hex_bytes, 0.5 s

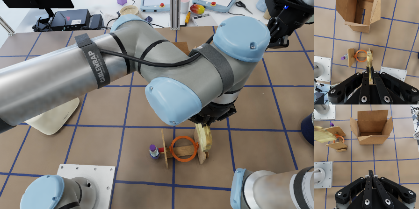R 326 464 467, -26 97 2, 8 0 100, 0. L 105 494 211, -1 100 0, 99 1 11, 9. Camera 775, -7 87 49, 100 8 0

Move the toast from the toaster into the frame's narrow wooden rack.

800800800800800800FFF80293F8C7800800800FFF
